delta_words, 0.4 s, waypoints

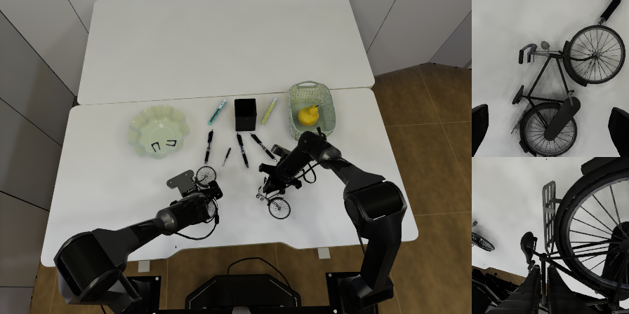R 91 885 294, -51 81 -30, 86 45 -25, 3. L -128 875 264, -11 91 40, 88 -10 46, 99. Camera 960, -1 91 42, 100 1 0

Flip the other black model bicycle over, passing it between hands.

R left 4 up 45 near 15 tipaway 18 ccw 22 tipleft 4 close 3 L right 0 open 1
